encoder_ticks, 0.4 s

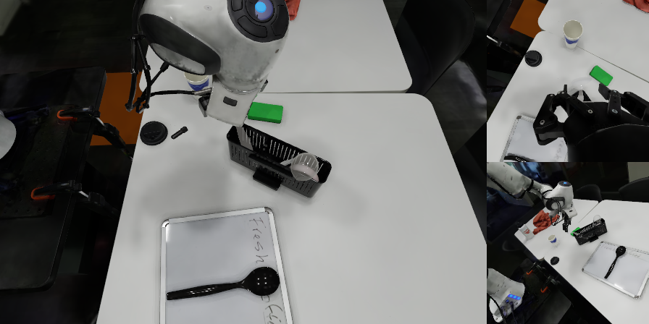R joints -9 33 8 -113 24 133 43, 570 56 178, -13 38 -91, 91 41 4, 78. Camera 584 -340 666, 2 45 -89, 100 -6 -1
1940,2418,2139,759,2323,3562,2539,78

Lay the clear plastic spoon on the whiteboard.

1948,2447,2146,762,2329,3592,2535,78
